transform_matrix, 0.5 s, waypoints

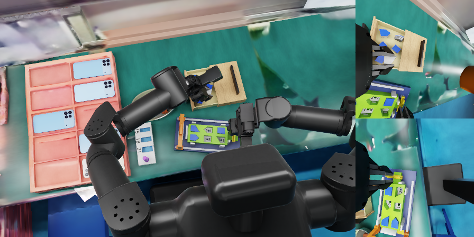R 262 -139 83, 0 1 -100, 11 99 1, 14. L 438 -57 91, 9 -53 -84, -98 -20 2, 25. Camera 65 122 1175, 25 -4 -97, -14 -99 0
right matrix: -0.994 0.109 -0.003 0.262 0.109 0.994 0.006 -0.139 0.003 0.006 -1.000 0.083; gripper: 0.014
left matrix: 0.176 -0.980 0.090 0.438 -0.827 -0.197 -0.527 -0.057 0.534 0.018 -0.845 0.091; gripper: 0.025

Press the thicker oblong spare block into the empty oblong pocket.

right matrix: -0.869 -0.493 0.049 0.386 -0.488 0.869 0.087 -0.104 -0.086 0.052 -0.995 0.095; gripper: 0.030
left matrix: 0.581 -0.791 0.191 0.416 -0.398 -0.481 -0.782 0.004 0.710 0.378 -0.594 0.188; gripper: 0.012
